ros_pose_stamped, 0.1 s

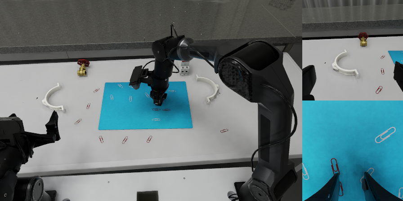R 329 -50 34, -1 0 -100, 98 -20 -1, 26. L 181 295 150, 98 4 -19, 3 -100 -4, 100. Camera -148 -5 596, 64 -2 -76, -4 -100 0
right_pose: {position: {x: 0.3291, y: -0.0502, z: 0.0340}, orientation: {x: -0.776, y: -0.631, z: 0.003, w: 0.004}}
right_gripper: {position: 0.0260}
left_pose: {position: {x: 0.1807, y: 0.2950, z: 0.1499}, orientation: {x: -0.771, y: -0.001, z: -0.636, w: 0.024}}
left_gripper: {position: 0.0998}

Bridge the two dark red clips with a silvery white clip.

right_pose: {position: {x: 0.3405, y: -0.0568, z: 0.0391}, orientation: {x: -0.814, y: -0.581, z: 0.003, w: 0.004}}
right_gripper: {position: 0.0268}
